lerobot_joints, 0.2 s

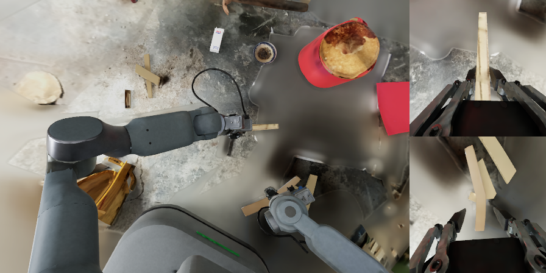R joints -19 54 -69 102 135 22 76, 244 -142 96, -3 -17 -98, -54 -82 16, 66. L joints 27 -51 51 -75 -39 21 12, 445 82 58, 28 -45 -85, -86 -52 0, 27. Camera 295 184 1011, 5 2 -100, 47 -88 0
{"right_j1.pos": -19.2, "right_j2.pos": 53.9, "right_j3.pos": -68.6, "right_j4.pos": 101.9, "right_j5.pos": 135.2, "right_j6.pos": 21.9, "right_j7.pos": 75.9, "right_grip.pos": 65, "left_j1.pos": 27.3, "left_j2.pos": -50.7, "left_j3.pos": 51.0, "left_j4.pos": -74.9, "left_j5.pos": -38.8, "left_j6.pos": 21.4, "left_j7.pos": 12.1, "left_grip.pos": 27}

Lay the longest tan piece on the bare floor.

{"right_j1.pos": -19.2, "right_j2.pos": 53.9, "right_j3.pos": -68.6, "right_j4.pos": 101.9, "right_j5.pos": 135.2, "right_j6.pos": 21.9, "right_j7.pos": 75.9, "right_grip.pos": 67, "left_j1.pos": 27.0, "left_j2.pos": -51.0, "left_j3.pos": 51.5, "left_j4.pos": -74.7, "left_j5.pos": -38.4, "left_j6.pos": 20.7, "left_j7.pos": 13.1, "left_grip.pos": 0}
